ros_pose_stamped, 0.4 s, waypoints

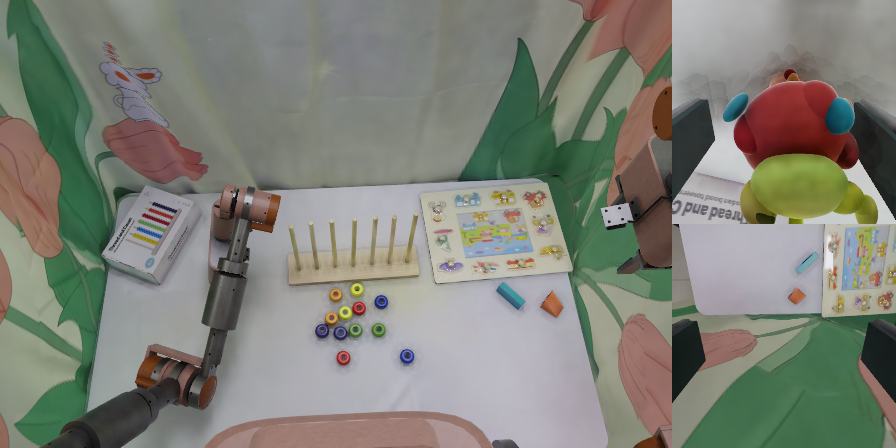R 347 -404 411, 3 4 -100, 100 -1 3, 78. L 504 252 36, 0 25 -97, -100 1 0, 65. Camera -8 -2 1171, 47 0 -88, -4 -100 -2
right_pose: {position: {x: 0.3474, y: -0.4043, z: 0.4113}, orientation: {x: -0.710, y: -0.704, z: -0.023, w: 0.005}}
right_gripper: {position: 0.0780}
left_pose: {position: {x: 0.5041, y: 0.2519, z: 0.0363}, orientation: {x: -0.700, y: 0.703, z: 0.087, w: 0.089}}
left_gripper: {position: 0.0648}

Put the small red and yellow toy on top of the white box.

right_pose: {position: {x: 0.3474, y: -0.4041, z: 0.4113}, orientation: {x: -0.710, y: -0.703, z: -0.024, w: 0.005}}
left_pose: {position: {x: 0.5045, y: 0.2562, z: 0.0360}, orientation: {x: -0.703, y: 0.701, z: 0.087, w: 0.089}}
left_gripper: {position: 0.0000}
